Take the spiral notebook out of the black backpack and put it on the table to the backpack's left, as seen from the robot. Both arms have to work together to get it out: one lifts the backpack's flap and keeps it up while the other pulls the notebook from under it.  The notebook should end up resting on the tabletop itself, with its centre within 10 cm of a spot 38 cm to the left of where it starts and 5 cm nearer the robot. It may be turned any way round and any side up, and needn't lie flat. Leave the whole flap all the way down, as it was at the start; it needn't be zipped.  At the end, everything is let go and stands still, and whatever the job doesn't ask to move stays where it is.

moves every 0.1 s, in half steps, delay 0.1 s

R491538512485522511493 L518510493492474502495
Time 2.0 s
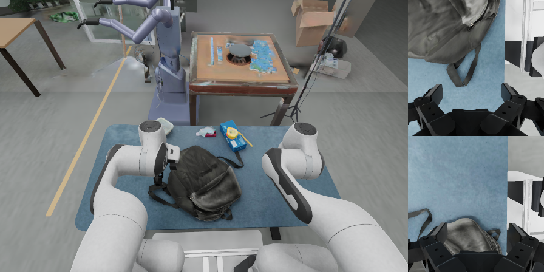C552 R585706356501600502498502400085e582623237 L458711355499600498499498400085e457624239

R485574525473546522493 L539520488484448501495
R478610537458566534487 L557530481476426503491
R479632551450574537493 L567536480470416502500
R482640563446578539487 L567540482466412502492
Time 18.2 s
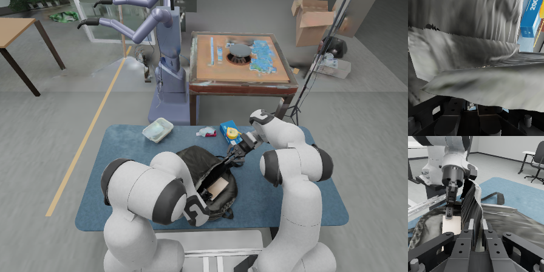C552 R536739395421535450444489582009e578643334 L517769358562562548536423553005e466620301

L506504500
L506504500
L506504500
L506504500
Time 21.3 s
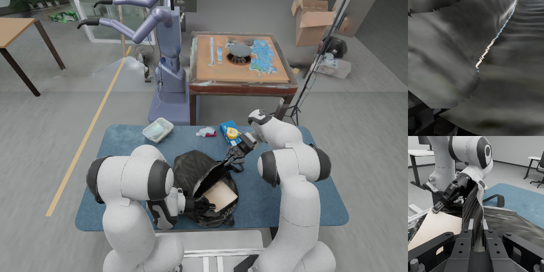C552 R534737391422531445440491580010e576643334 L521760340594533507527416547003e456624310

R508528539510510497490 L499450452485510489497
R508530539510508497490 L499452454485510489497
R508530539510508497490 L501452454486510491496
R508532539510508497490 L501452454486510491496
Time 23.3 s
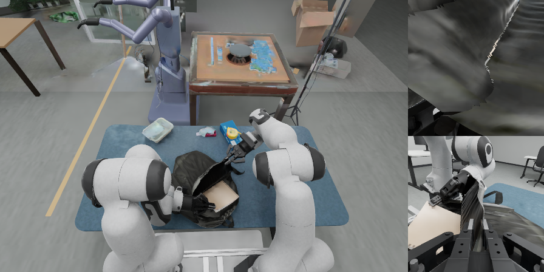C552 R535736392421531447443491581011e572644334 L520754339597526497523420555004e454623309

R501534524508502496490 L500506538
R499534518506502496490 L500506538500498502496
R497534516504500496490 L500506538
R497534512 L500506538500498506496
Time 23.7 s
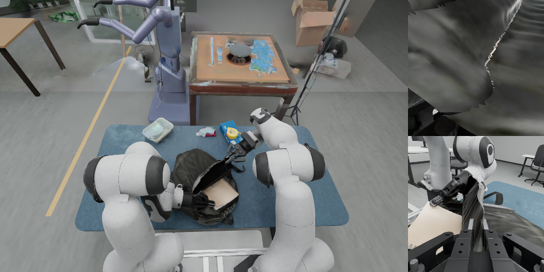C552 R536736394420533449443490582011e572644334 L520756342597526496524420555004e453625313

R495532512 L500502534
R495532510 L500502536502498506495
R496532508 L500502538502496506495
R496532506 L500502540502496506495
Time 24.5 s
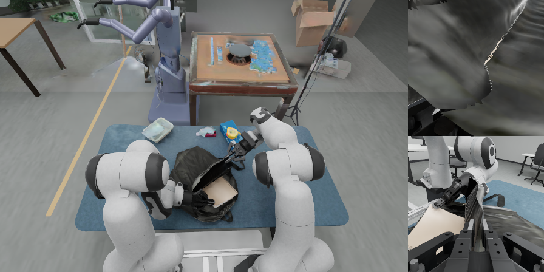C552 R536736395420534450444489582010e572644334 L519759345596528496526421555005e452627316

R494530504 L502492530
R494530502 L504490530
R494528502 L504490530
R494528502 L504490530
R494528502 L504490530
R494528502 L504490528
R494528502 L501502522504486508495
R494528502 L499514514507476514495
R494528502 L499528512507464518495
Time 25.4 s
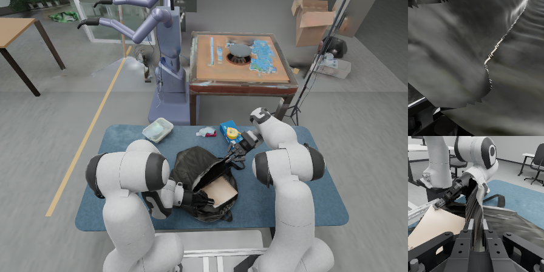C552 R536737395421534450443489582010e572644334 L519760346596529497526421555005e452627317

R496526504 L500536504509458523494
R498522506 L500536498507458522494
R502514508 L498536494507460522494
R503504512 L492526494503470518494
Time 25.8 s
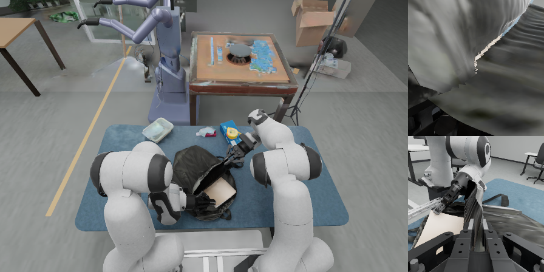C552 R535740394422534448442490581010e571646335 L522765348592535514522421557006e454627317

R505494516 L493518486503476514494
R505488516504504500490 L493514484503478510493
R505488518504504500490 L493512482504480508493
R505488518504504500490 L493510478504484506493
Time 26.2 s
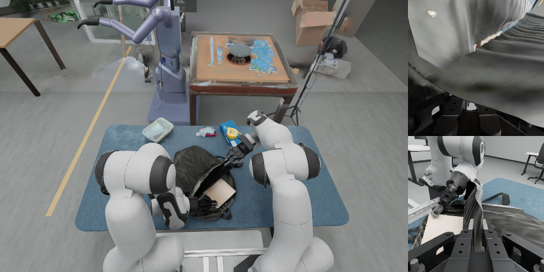C552 R535742393422534447442491581010e570647336 L524768347589538523520420557007e457627317

R505488518504504500490 L495508476502486504493
R505488518504504500490 L498506474502486502493
R505488518504504500490 L500504472502488500493
R505488518504504500490 L499504474502490500493
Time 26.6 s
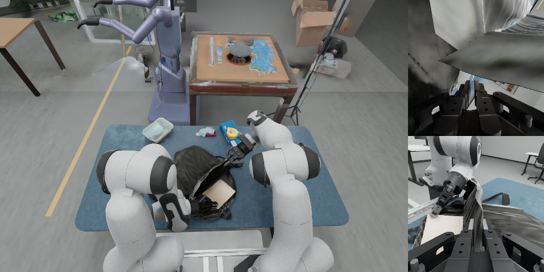C552 R535742393422534448442491581010e570647336 L524768346588539527518420557007e457627317

R503488516504504500490 L497502476502492502493
R503490512 L495502480502492502493
R502494506 L495502482500492502493
R502496504 L493500482500492502493
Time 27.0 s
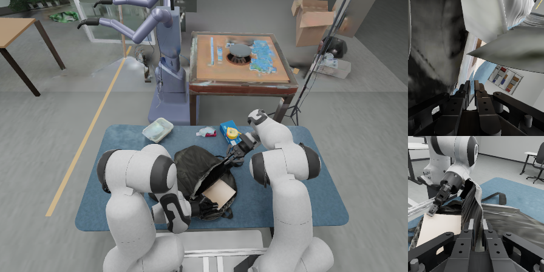C552 R535741395421534449442489581010e571646336 L525769345588538528517419557007e457628318

R502496502 L493500482500492504493
R502496502 L493500482500492504493
R500496502 L493500482500492504493
R500496502 L493500482502492504493
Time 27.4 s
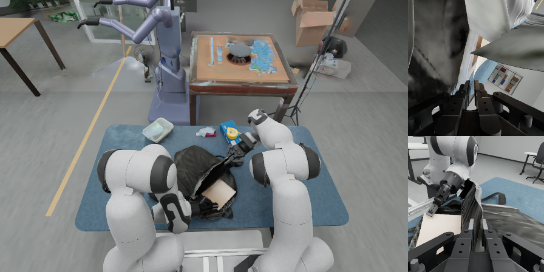C552 R535741395421535449442489581010e571646336 L525769345588538528517419557007e457628318

R500496502 L493500484502494504493
L493500486500494502493
L493498488
L493498490
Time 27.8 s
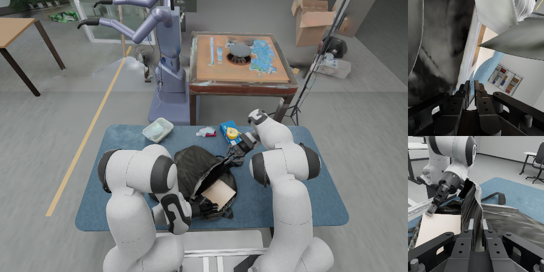C552 R535741395421535449443489581010e571646336 L525769344588538529517419557007e457628318

L493498490
L493498490
L493498490
L493498490
L492498492
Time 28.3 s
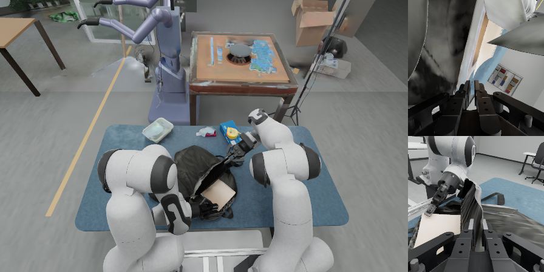C552 R535740396421534449443489581010e571646336 L525769344588538529516419557007e457628318

L492498494
L492498498
L494498500
L494498500
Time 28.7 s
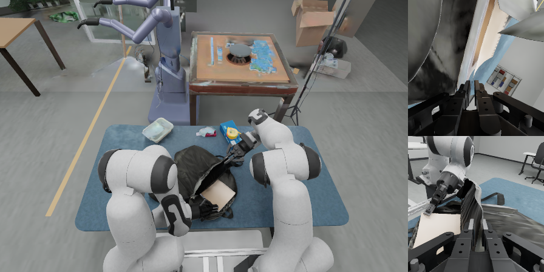C552 R535740396421535449443488581010e571646336 L525769343587538530515420557007e457628318

L494498500
L499486488506504492493
L503476474513510481493
L506464464514518471493
L508458458514522465493
R500500496 L506450466504524464494
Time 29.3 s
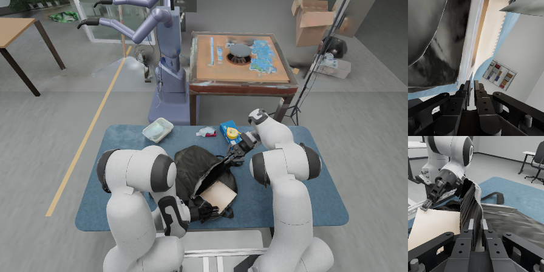C552 R535740396421535450443489582009e571646336 L525766339591530528511417555006e456628319

R498498494 L505442474496526464494
R498498494 L503436478488528465495
R498496494 L503430482482532467495
R498496494 L502448494487524477495
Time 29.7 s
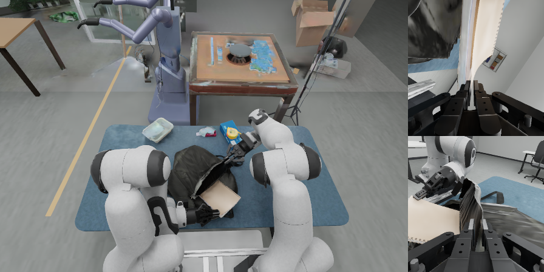C552 R535741396421535450444489582009e571646336 L526758332597515517502418557005e452630321

R498496494 L500466504495518486496
R498496494 L500480508500512494496
R498496494 L500484508502512496496
R498496494 L500486508502510496496
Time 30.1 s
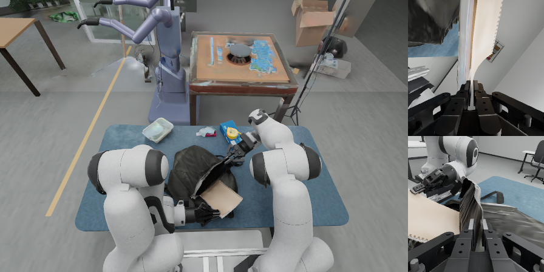C552 R536741396421535450444489582009e571646336 L526754331599509512500421561004e450630321

R498496494 L500486508502510496496
R498496494 L500486508502510496496
R498496496 L500488508502510498496
R498496496 L493466510491516487496
R498496496 L487446511479518477496
R498496496 L479432513470520470496
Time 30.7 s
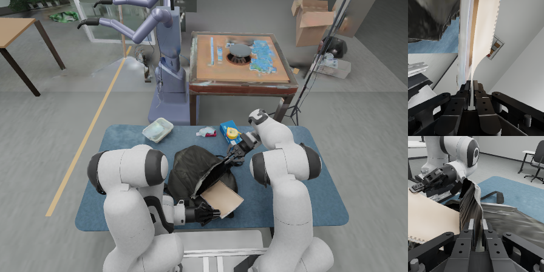C552 R536741396421535450444489582009e571646336 L526752331600505508499423563004e450630321

R498496496 L473428512464522468496
R498496496 L473430510462522468496
R498496494 L473432508462522466497
R498496494 L467444514464520464497
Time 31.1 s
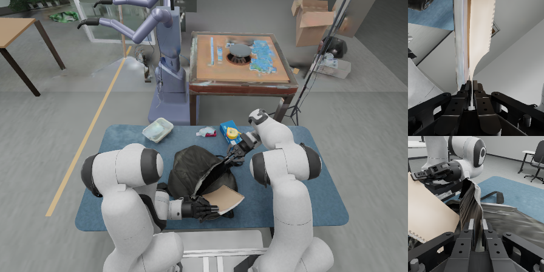C552 R536741396421535450444489582009e571646336 L523742332599489500493437578003e446631321

R498498496 L461452520466518462497
R498498496 L450464529466514458497
R498498496 L444470535464512456497
R498500496 L440476537465510454497
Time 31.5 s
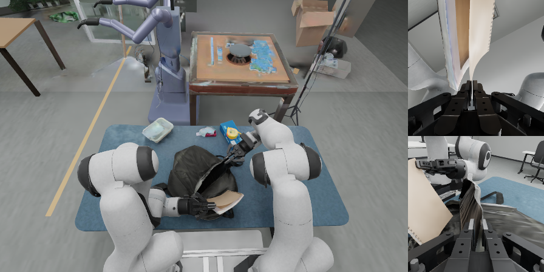C552 R535740396421535450444489582009e571646335 L518733333596473496491456589003e441634324

R498500496 L440480537465510454497
R498500496 L440482537464510456497
R498500496 L440484535464510456497
R498500496 L432472528468508458497
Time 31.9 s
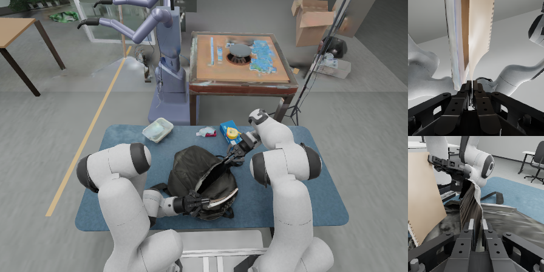C552 R535740396421535450444489582009e571646335 L511730338588453501488479597003e433644332

L427462522470508460497
L410446503478502467497
L397434484486498473497
L396444462495494484497
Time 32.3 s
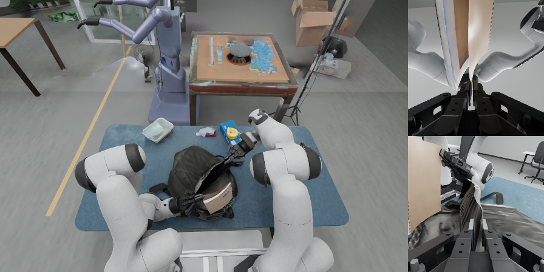C552 R535740396421535450443489582009e571646335 L502725340579439508489499599003e426651335

L403456444498492492497
L412466435502490496497
L439470448504492500497
L443472447508490500497
